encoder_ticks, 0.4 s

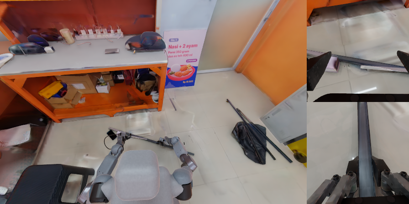R joints -37 66 -9 40 -1 10 -50, 492 -138 23, 22 65 -72, 95 -32 1, 21. L joints 67 -59 -12 -102 -36 30 -17, 542 212 239, 81 -11 -58, -14 -99 0, 101. Camera -50 -43 1510, 63 -4 -78, -5 -100 2
1628,2802,1950,2505,2034,2162,1476,21,2814,1375,1917,886,1638,2391,1857,101

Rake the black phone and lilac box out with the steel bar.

1619,2767,1920,2520,2017,2241,1408,0,2787,1561,1960,919,1582,2391,2063,101
